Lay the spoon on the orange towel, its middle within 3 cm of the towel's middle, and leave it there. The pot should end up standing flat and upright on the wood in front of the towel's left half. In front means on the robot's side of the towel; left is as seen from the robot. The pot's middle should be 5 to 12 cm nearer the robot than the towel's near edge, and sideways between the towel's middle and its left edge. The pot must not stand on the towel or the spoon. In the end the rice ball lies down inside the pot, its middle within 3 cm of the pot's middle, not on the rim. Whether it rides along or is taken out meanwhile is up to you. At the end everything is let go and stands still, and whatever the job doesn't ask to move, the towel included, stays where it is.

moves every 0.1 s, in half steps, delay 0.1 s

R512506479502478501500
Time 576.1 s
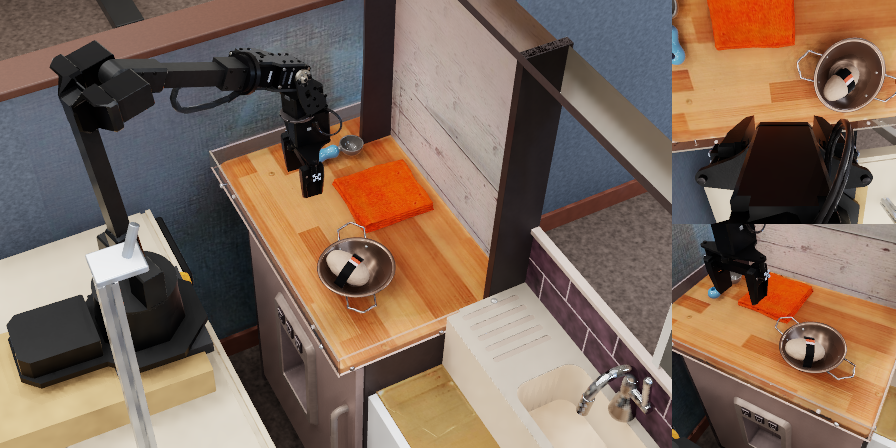C546 R488739500504600492463509593056

R519512458500456504500
R527518440500446504500
R531520431502440505500
R532520429501442507500
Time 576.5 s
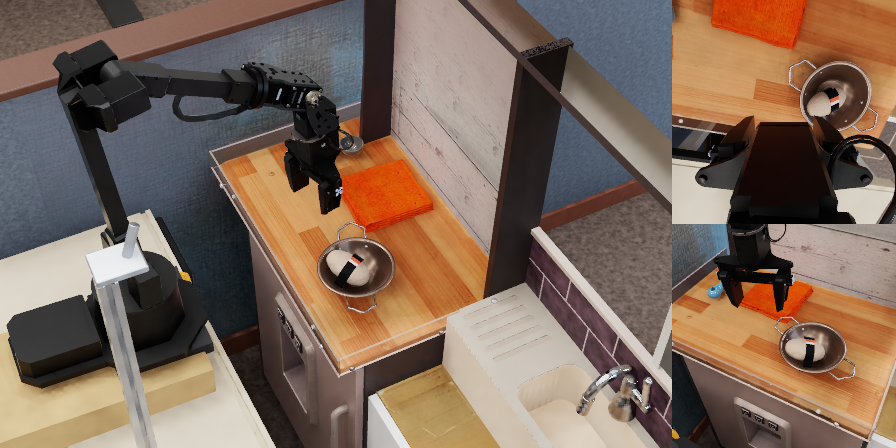C546 R494742491504600495426507567056

R533520427501442507500
R532522429501440507500
R531524426501442507500
R532524429501442507500
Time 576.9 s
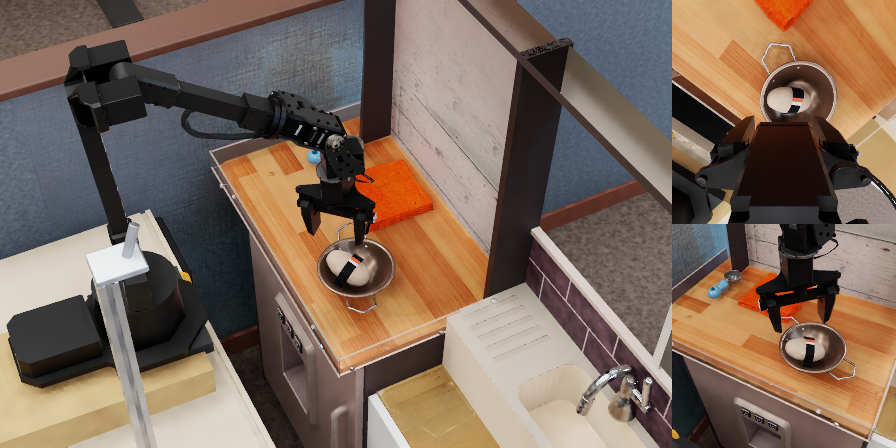C546 R501745477504600498403504523056

R532524429501442507500
R526530446502460505500
R519538458502480505500
R507526479500490504500
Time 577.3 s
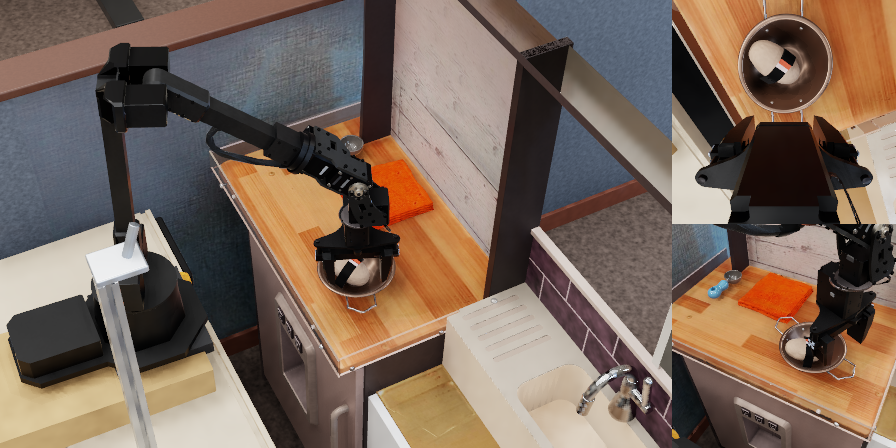C546 R507751466502600500401502490056

R501510494
hold
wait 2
R499526502
R501552503
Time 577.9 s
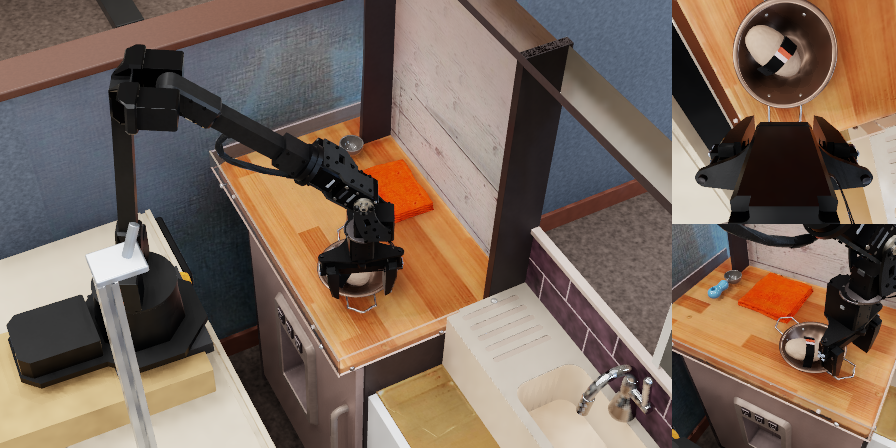C546 R508753465503600500401503490056

R497552503
R490542502501500507500
R493522501500500504460
R493510501501500503460
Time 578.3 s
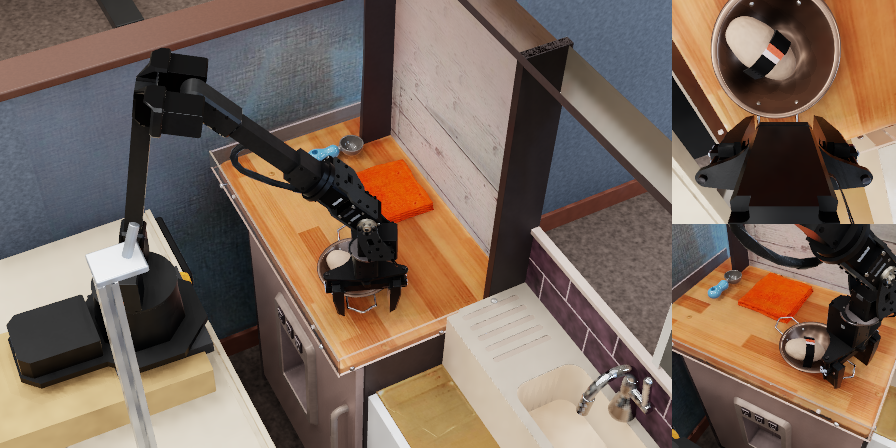C546 R508760465502600500400502491042

R495502502501500503460
R496502500499500502462
R495504502499500502462
R495504502501500503462
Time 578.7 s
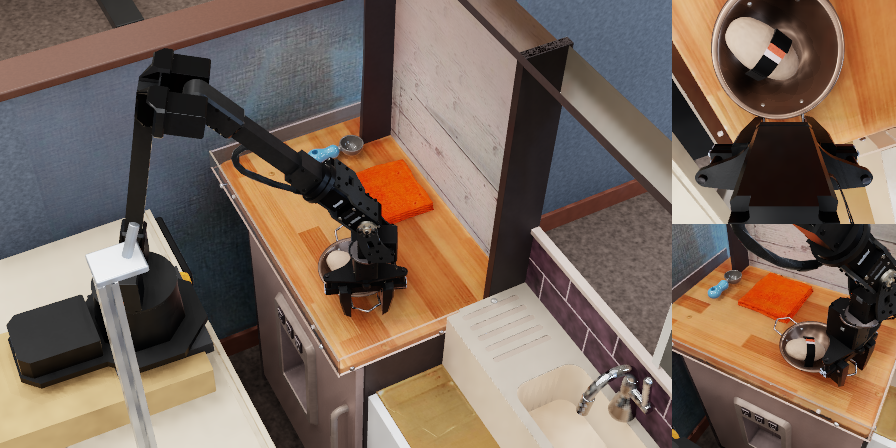C546 R509761465502600500400502491039

R497484501
R496466500
R495456506
R493450515
R500464511
R504482506
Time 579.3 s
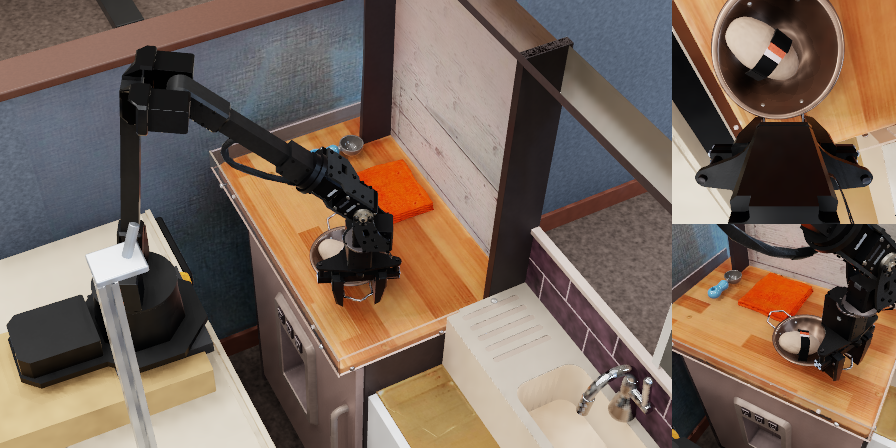C546 R506755466500600501400500490039

R505492504
R503494503
R504492502
R504494502
R503494503
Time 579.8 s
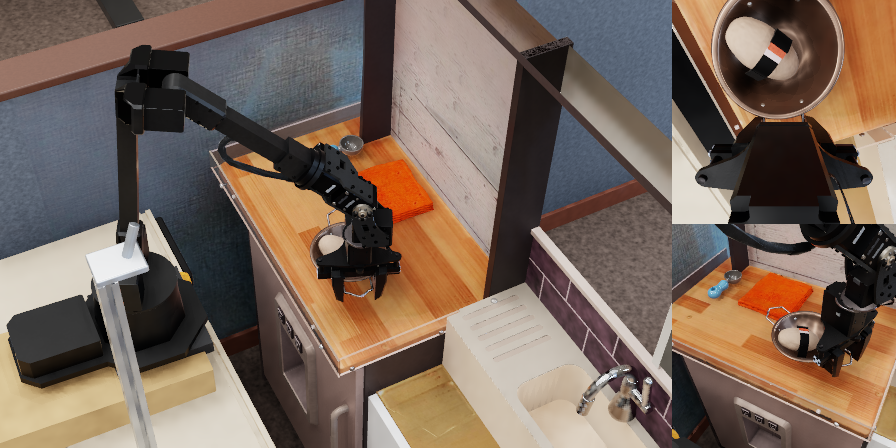C546 R506754466500600501400500491039

R502496501
hold
hold
hold
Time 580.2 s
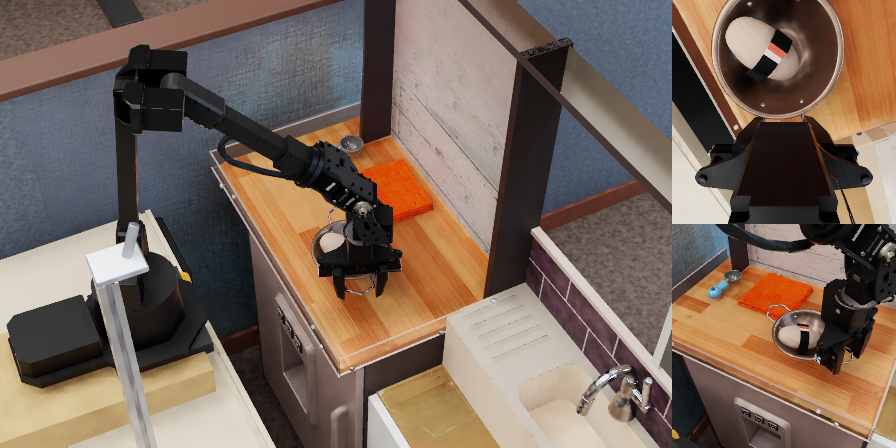C546 R506754466500600501400501491039

R490500517500496500490
R477500536500492500490
R464500561500484500490
R454504578499478502490
R448502586498476499490
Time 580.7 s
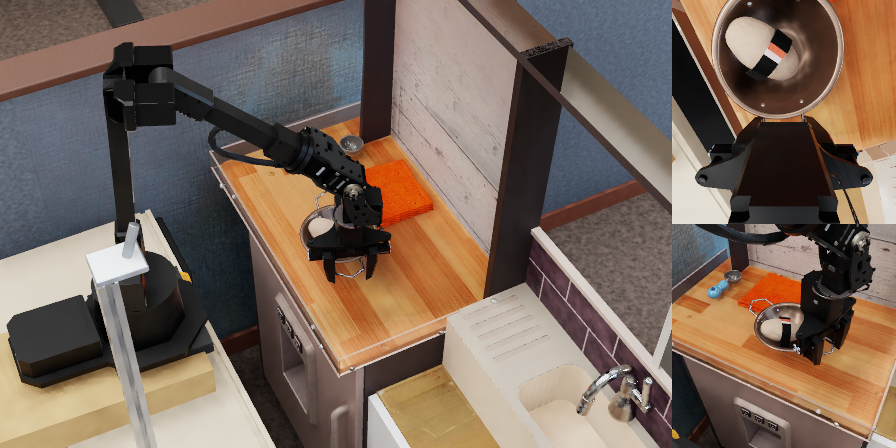C546 R501753476500600501401500484039

R446502590498474499490
R446508590500474500490
R448516586500474500490
R465536554500482500490
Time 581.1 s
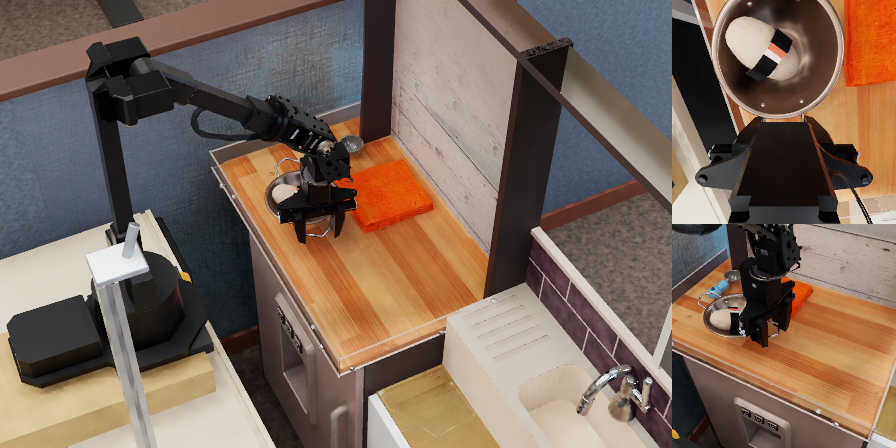C546 R491754494500600500405500470039

R480552526500492500490
R488546508
R492536499
R497520497498500504518
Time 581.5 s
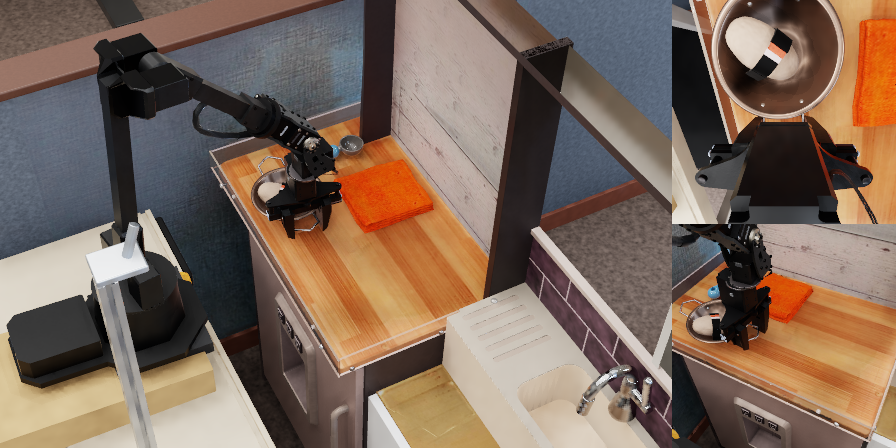C546 R489760498502600501406502466039

R497510497499500502518
R497506497499500502515
R497506497
R497506497
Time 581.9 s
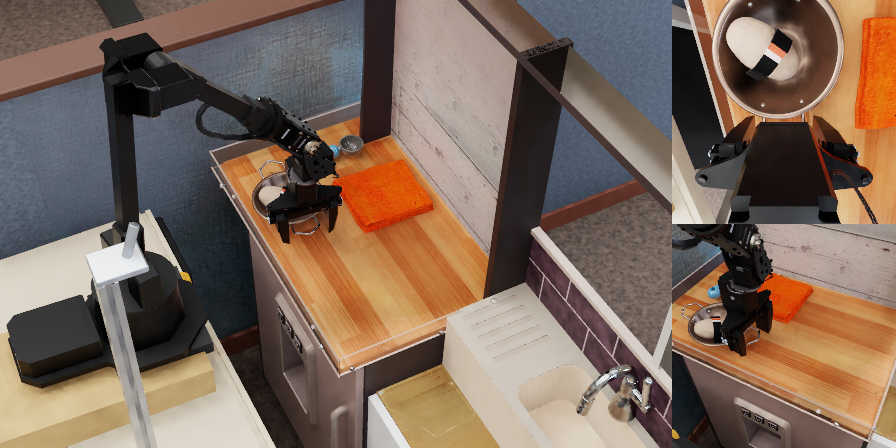C546 R489760498502600501406502466055

R496506498
R496506498
R498504499
hold
hold
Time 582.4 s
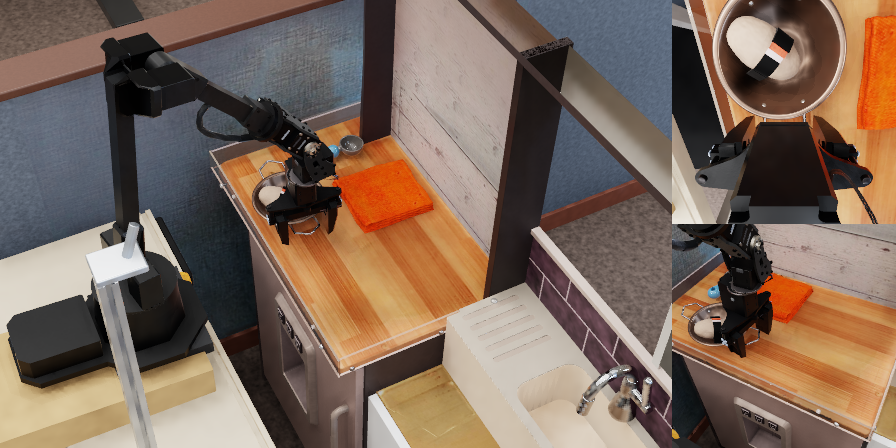C546 R489761497501600501406501466055

hold
R500476500
R500452500
R505448524501524498500
R515452550502550495500
R513472563501558498489
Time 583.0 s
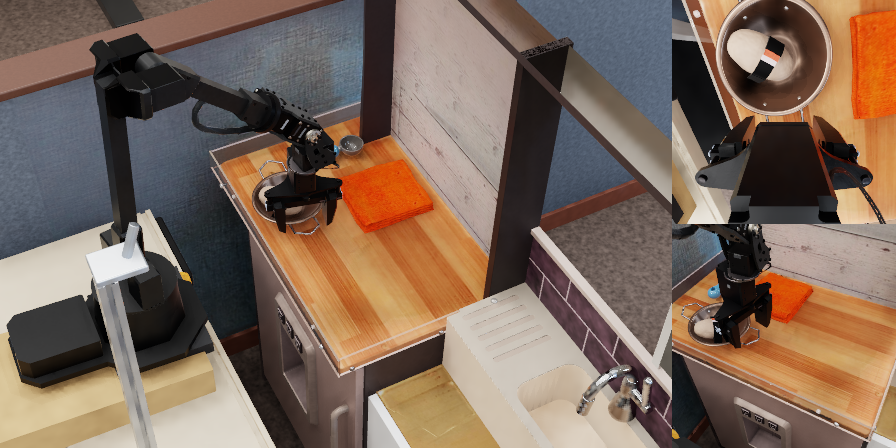C546 R489754501500600501401500487055

R510488566498560499489
R509494568498560499493
R505500566497558501500
R507500567498560499500
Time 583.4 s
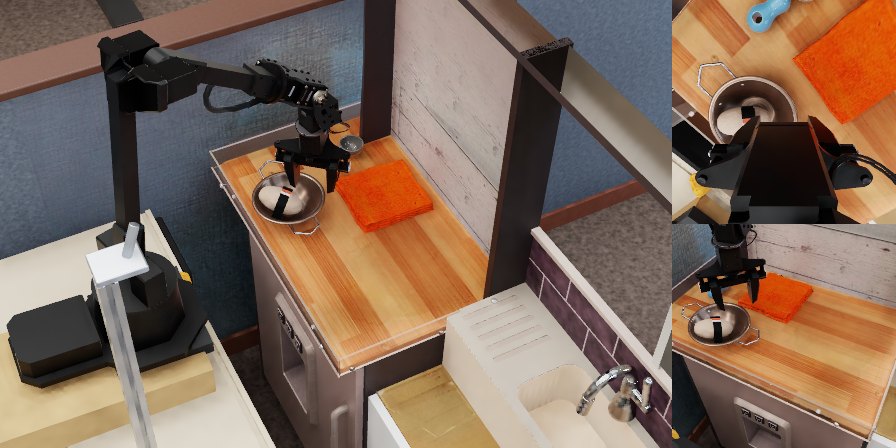C546 R492752515501600503407500536044

R507500567498560499500
R507498567497560501500
R507498567500562500500
R509500568498560499500
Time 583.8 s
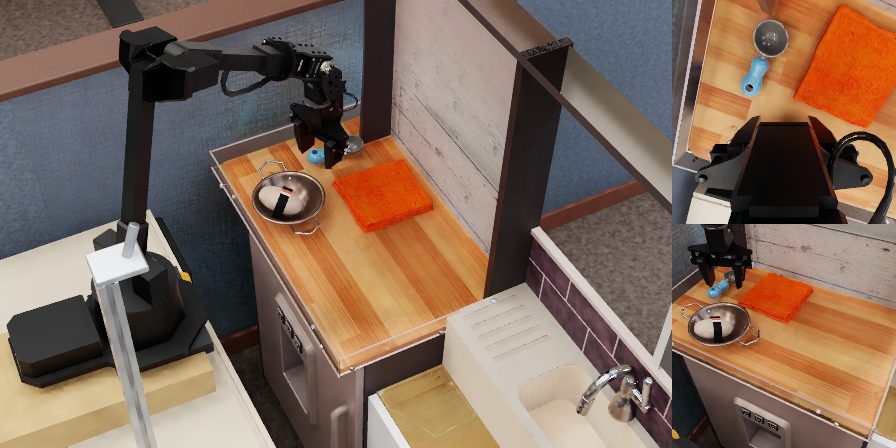C546 R494751528501600503435498576044

R507502567497560501500
R505518553498538499500
R502532534498518499500
R502522516497508501500
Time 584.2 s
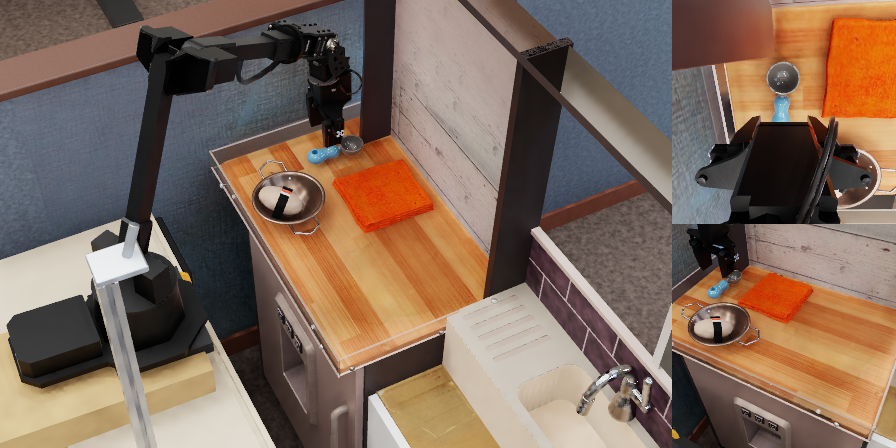C546 R495754539500600502462498593044

R500506504
R500496504
R501496503
R501496503
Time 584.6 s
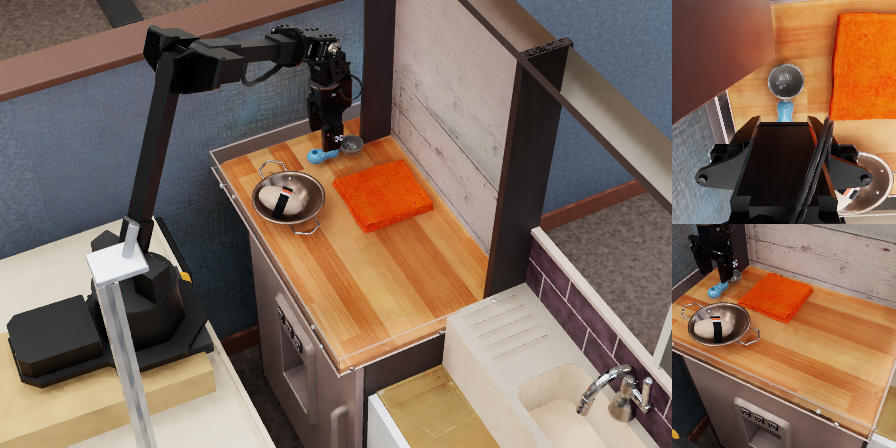C546 R495756539499600501463499593044

R501496503
R501496503
hold
hold
hold
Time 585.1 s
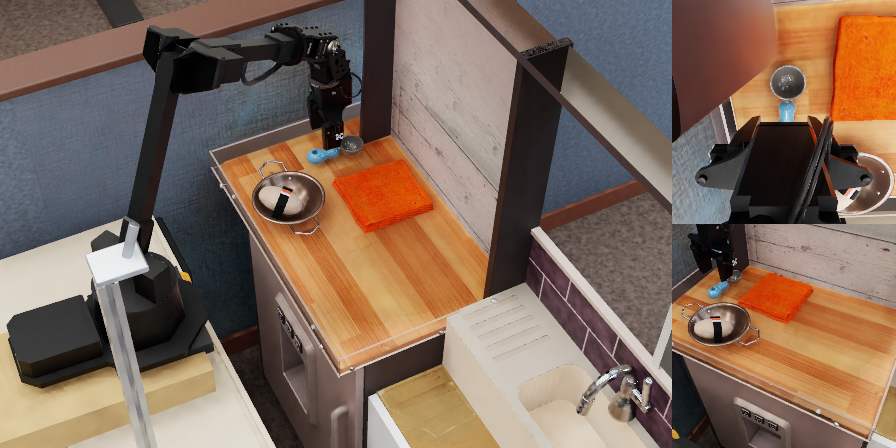C546 R495755540500600502463499593044

hold
R500516500
R500534500
R497544497
R495550496
R494538493
R495528496
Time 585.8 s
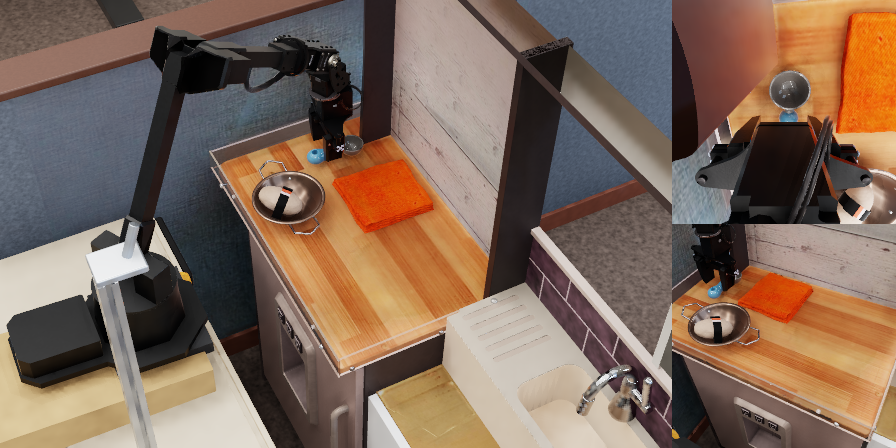C546 R495763540500600501463499593044

R497514497500500500460
R497508497500500500460
R497504497498500499471
R498504499497500501479
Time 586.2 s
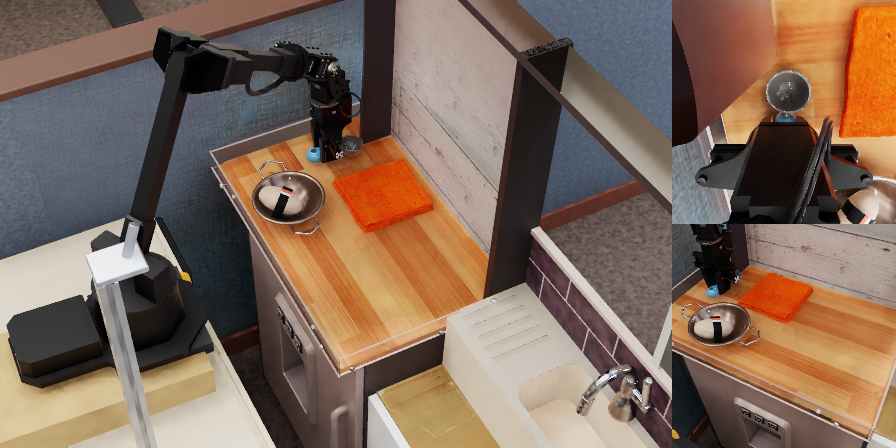C546 R495764540501600501463499593022

R496504498499498502479
R499504497500500500479
R499486497
R498468499
R505456494
R510450487
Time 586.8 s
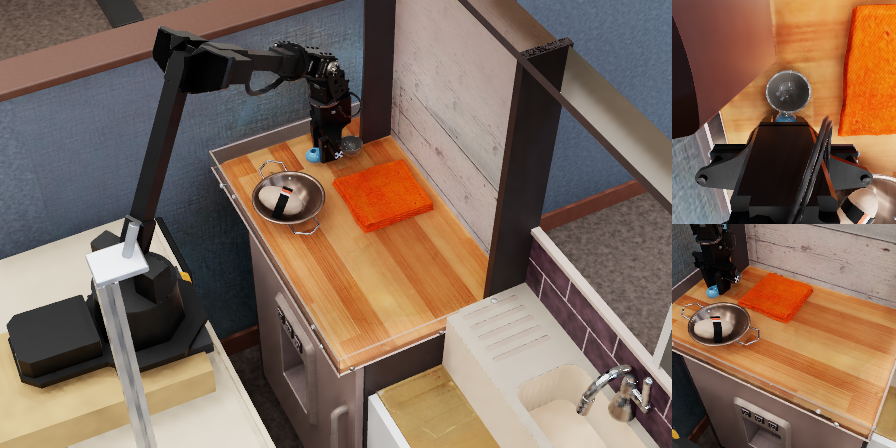C546 R494763539499600500463500593022

R512462492
R507480499
R503492499
R503492499
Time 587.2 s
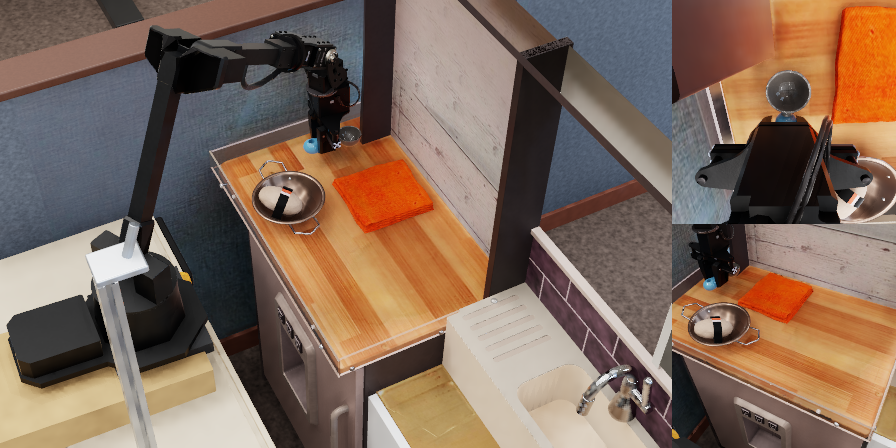C546 R494759539500600500463500593022

R505492498
R504494500
R502496501
hold
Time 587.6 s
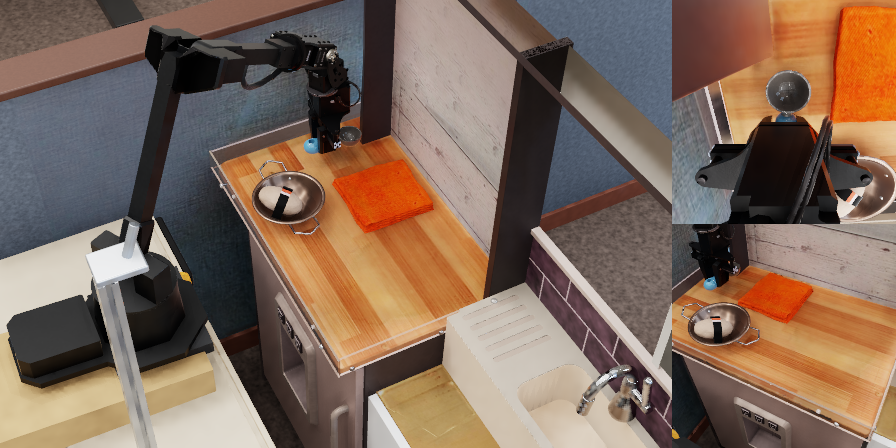C546 R494758539500600500463500593022

hold
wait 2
R512500483
R525498469
R543500449
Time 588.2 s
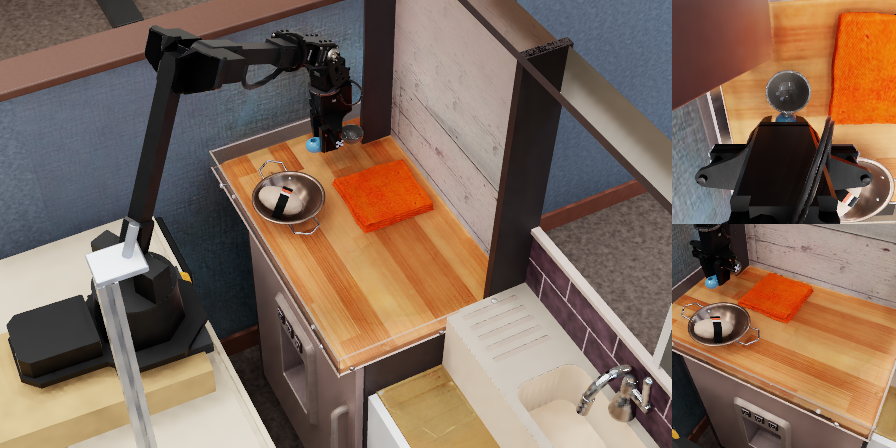C546 R497757537501600501461499592022

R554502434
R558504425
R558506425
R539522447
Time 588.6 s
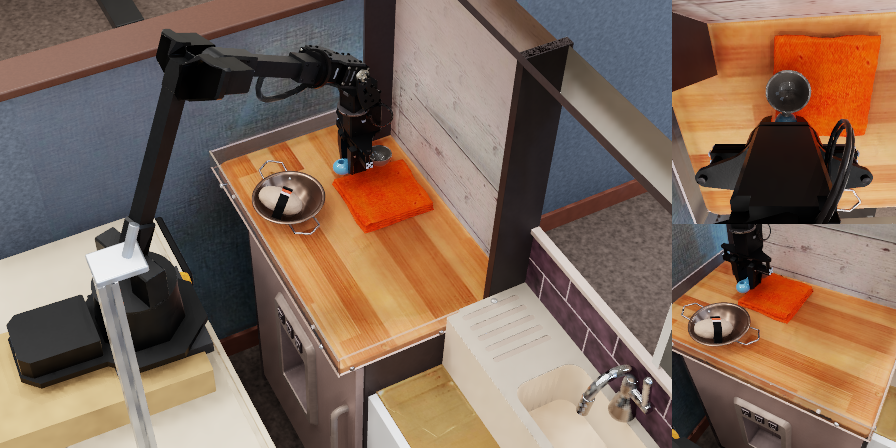C546 R508757523500600499460501592021

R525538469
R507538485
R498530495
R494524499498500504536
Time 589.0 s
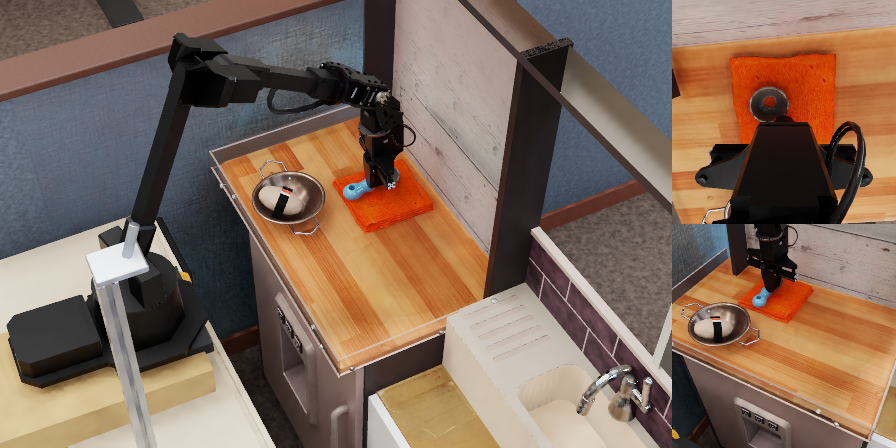C546 R513759519504600502463500593000

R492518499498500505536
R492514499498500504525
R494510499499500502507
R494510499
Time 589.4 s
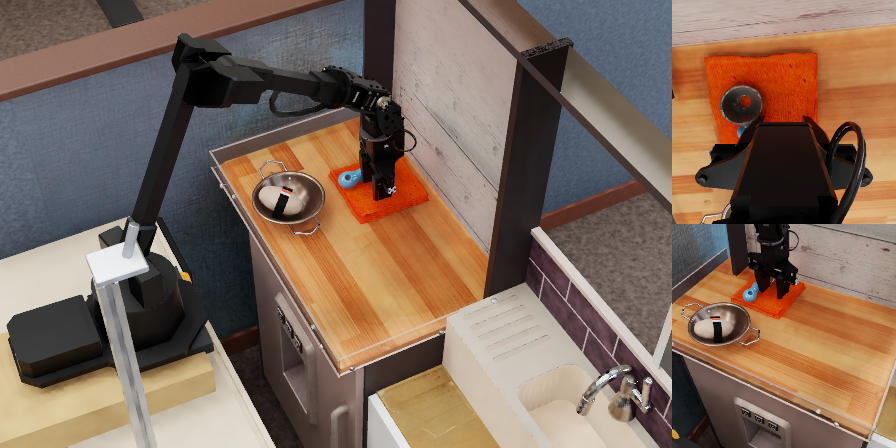C546 R513761518502600501464500593035

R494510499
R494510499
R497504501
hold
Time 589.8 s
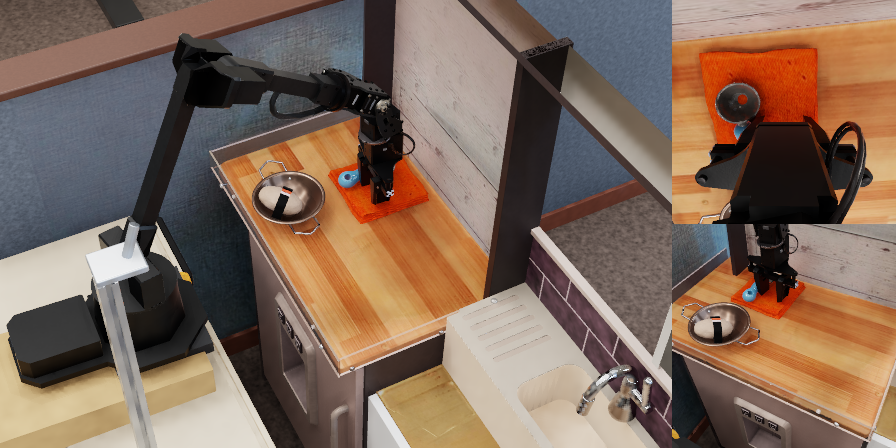C546 R512762518501600500464500593036

hold
R502504496
R503508493
R504512491
R505512489
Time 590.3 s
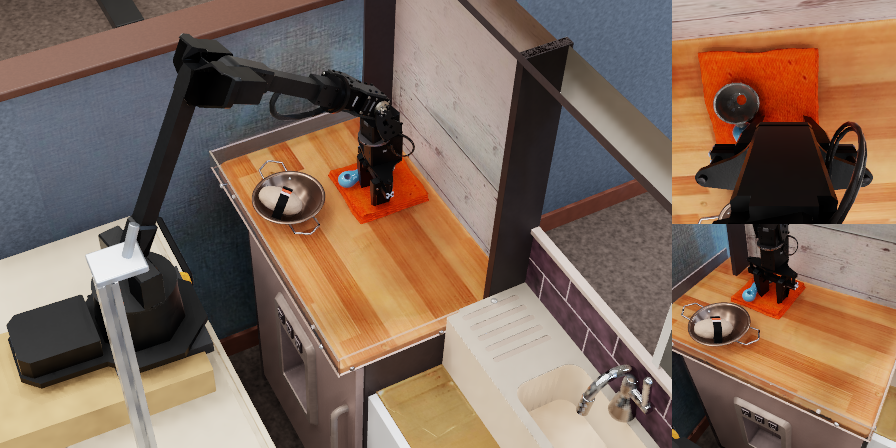C546 R512763518502600501463500593036

R504508486
R506506483
R506506481
R505506478
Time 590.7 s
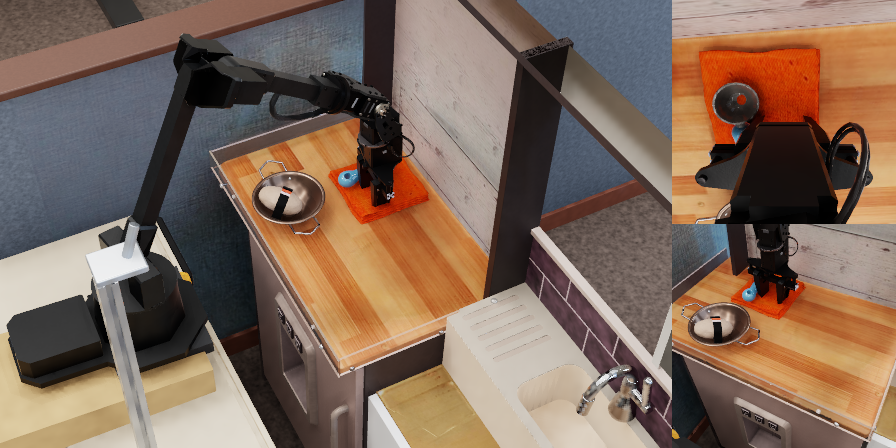C546 R512763518502600502461499592036

R507506475
R509504471
R506506476
R503506484
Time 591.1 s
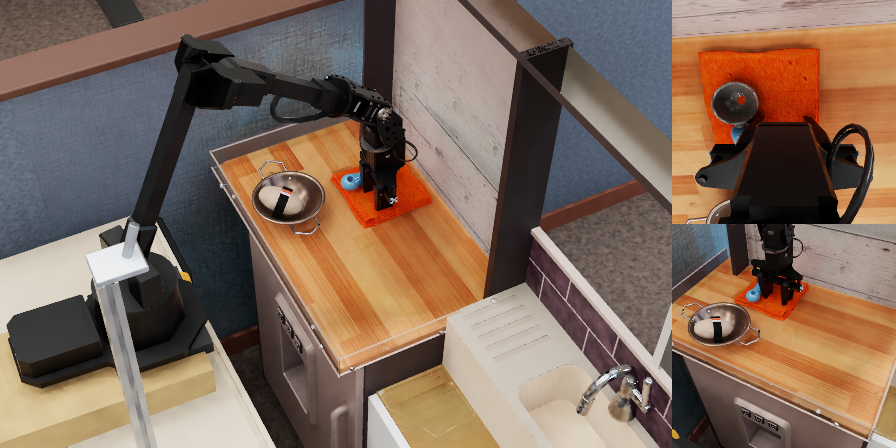C546 R514763515502600502461499592036

R501504487
R500506489
R500506489
R502504490
R501504492
R501502494
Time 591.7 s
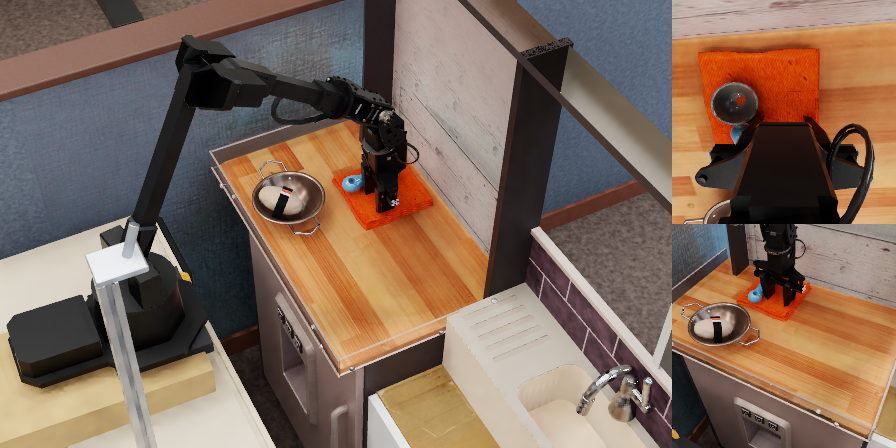C546 R514763515502600501462499592036

R498502495
R499502497
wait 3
R499478497
R500456500
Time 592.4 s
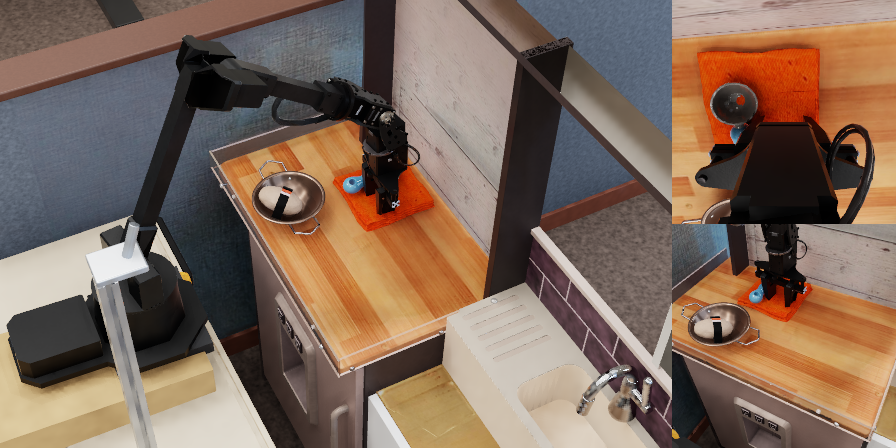C546 R514763514502600501462500593036

R496422498
R489398500
R493392506505498494520
R491410505505498494520
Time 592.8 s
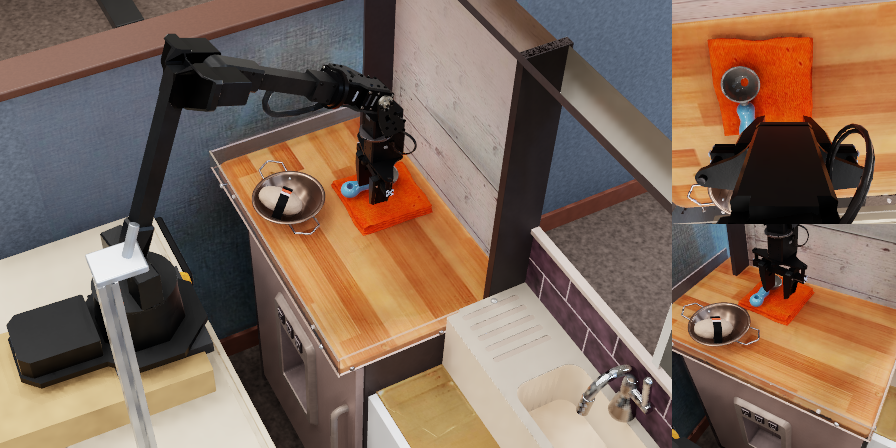C546 R510751511497600498463501593045

R497444507505498494511
R502470510505498494500
R504482511504498495500
R505482509502498495500
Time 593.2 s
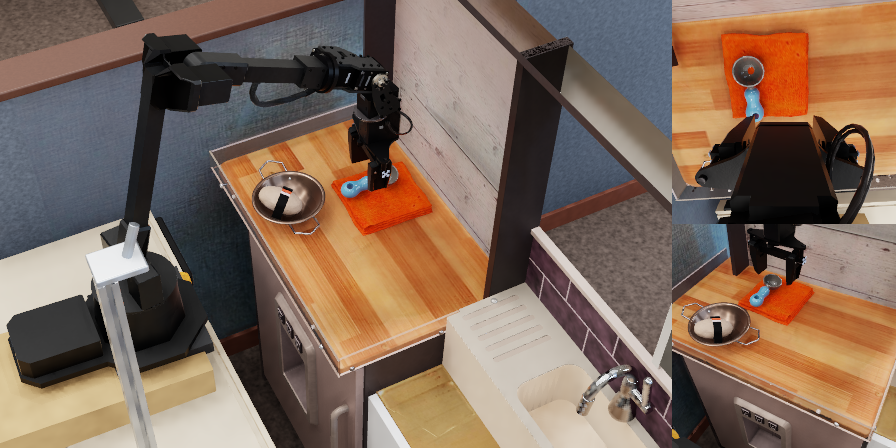C546 R510746510498600499463500593055

R505482509502498495500
R504482511504500495500
R501488507
R500492504
R500496504
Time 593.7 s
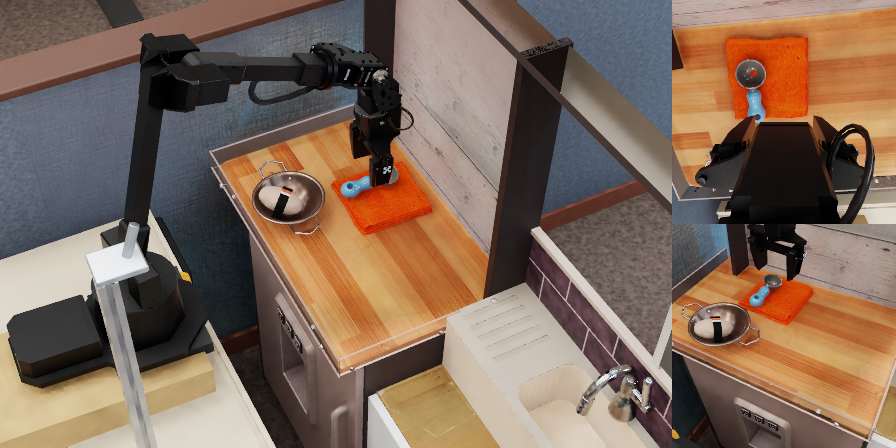C546 R510744511500600500463500593055

hold
hold
hold
hold
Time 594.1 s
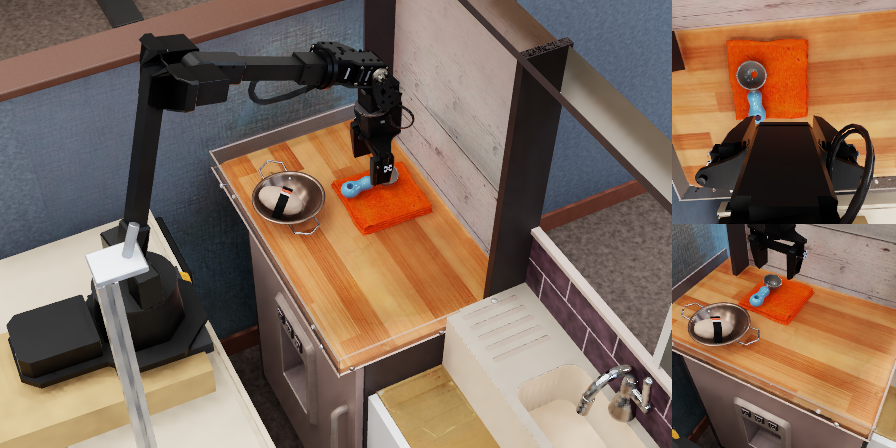C546 R510744511500600500463500593055

hold
hold
hold
hold
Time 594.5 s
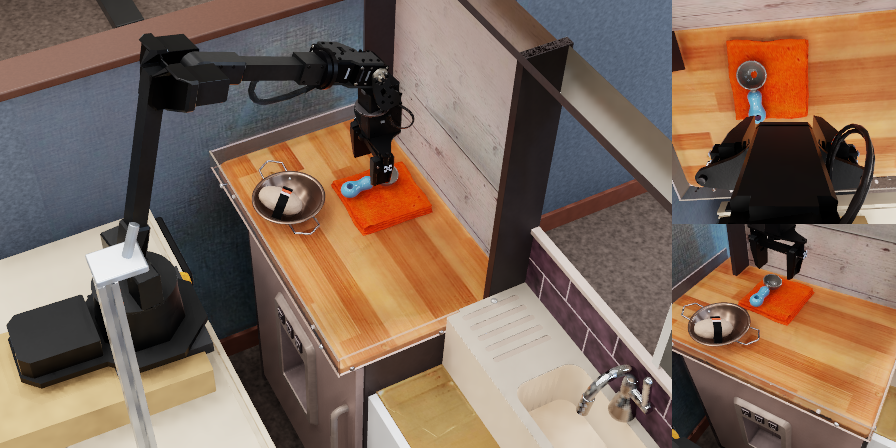C546 R510744511500600500463500593055

hold
hold
hold
hold
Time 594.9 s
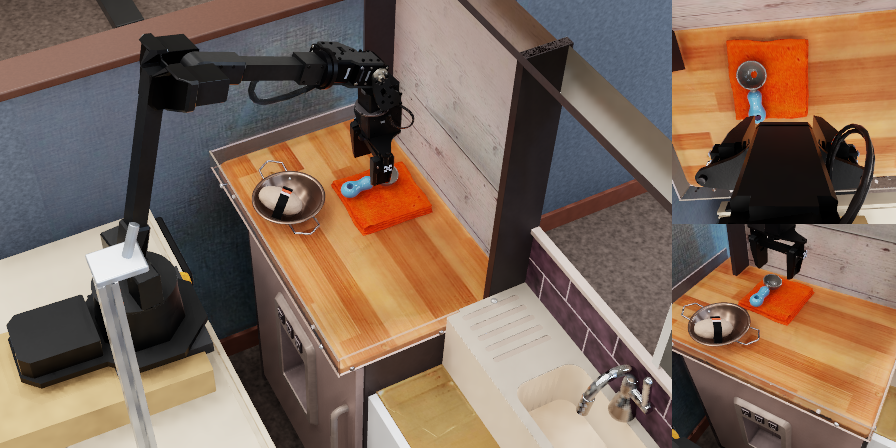C546 R510744511500600500463500593055

hold
hold
hold
hold
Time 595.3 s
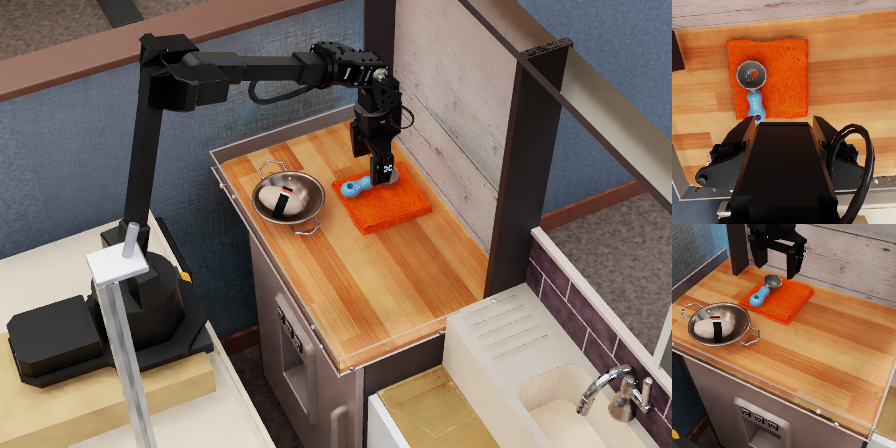C546 R510744511500600500463500593055

done
